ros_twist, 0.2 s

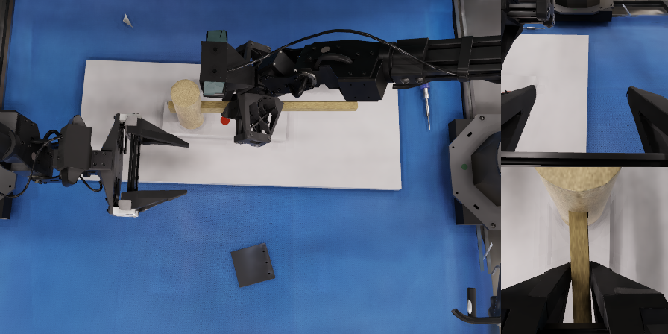R 85 20 93, 0 54 -84, 100 -1 0, 10. L -22 86 123, -1 -100 -5, -100 1 0, 65. Camera -159 3 794, 21 -3 -98, 1 -100 4

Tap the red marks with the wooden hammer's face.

right_twist: {linear: {x: 0.002, y: -0.002, z: -0.015}, angular: {x: -0.01, y: 0.00, z: 0.00}}
right_gripper: {position: 0.000}
left_twist: {linear: {x: 0.000, y: 0.000, z: 0.000}, angular: {x: 0.00, y: 0.00, z: 0.00}}
left_gripper: {position: 0.066}
